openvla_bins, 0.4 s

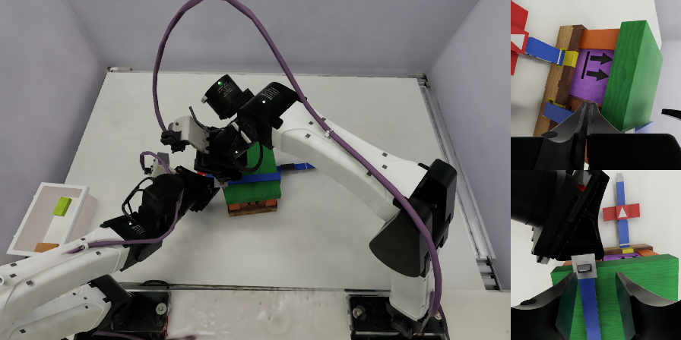R -77 -2 599, -57 38 72, -4 -90 44, 41. L -95 30 669, 34 -49 80, 49 -64 -60, 0. Camera 706, -1 -45 -89

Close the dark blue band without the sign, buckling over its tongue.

128 128 128 128 128 128 115 129 129 128 128 128 128 0
